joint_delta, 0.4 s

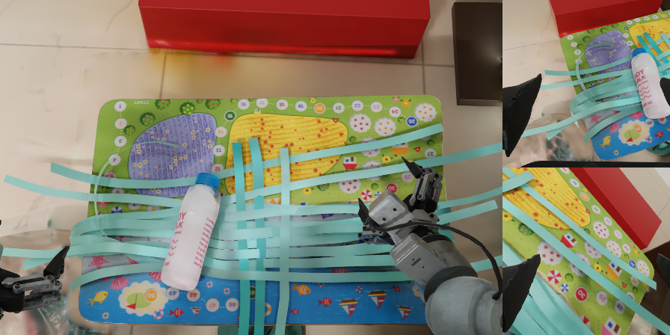R joints -58 82 28 112 -45 -30 -46, 572 -159 98, 83 23 -51, 52 -66 54, 92. L joints 136 -25 -105 -137 -87 35 -6, 417 317 270, 78 -24 -58, -31 -95 -2, 92. Camera 155 39 1108, 39 1 -92, 2 -100 0

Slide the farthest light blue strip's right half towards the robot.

R637534488436313447346500
